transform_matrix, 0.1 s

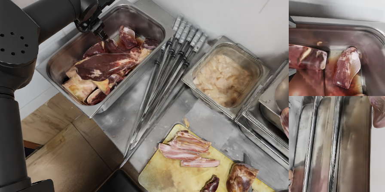R 459 -232 163, 95 13 -28, 15 -99 2, 107. L 486 670 168, 24 26 -93, 7 -96 -26, 72. Camera 219 138 803, 28 26 -92, 69 -72 0
right matrix: 0.272 0.145 0.951 0.459 0.057 -0.989 0.135 -0.232 0.961 0.018 -0.277 0.163; gripper: 0.107
left matrix: 0.967 0.068 0.244 0.486 0.002 -0.964 0.265 0.670 0.253 -0.256 -0.933 0.168; gripper: 0.072

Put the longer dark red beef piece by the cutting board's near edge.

left matrix: 0.965 0.054 0.258 0.488 -0.013 -0.967 0.254 0.670 0.264 -0.248 -0.932 0.156
